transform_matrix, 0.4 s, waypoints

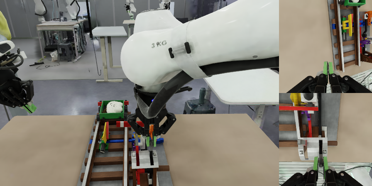R 360 -60 182, -2 0 -100, 7 -100 -1, 8. L 450 314 239, 21 -40 -89, -1 -91 41, 0. Camera -108 -34 557, 90 1 -43, 1 -100 -1
right matrix: 0.998 0.066 -0.025 0.360 0.066 -0.998 0.004 -0.060 -0.024 -0.006 -1.000 0.182; gripper: 0.008
left matrix: 0.979 -0.013 0.205 0.450 0.073 -0.912 -0.403 0.314 0.192 0.409 -0.892 0.239; gripper: 0.000

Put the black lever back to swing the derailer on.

right matrix: 0.952 0.065 -0.299 0.389 0.061 -0.998 -0.023 -0.058 -0.300 0.003 -0.954 0.177; gripper: 0.000
left matrix: 0.979 -0.013 0.205 0.450 0.072 -0.912 -0.403 0.314 0.192 0.409 -0.892 0.238
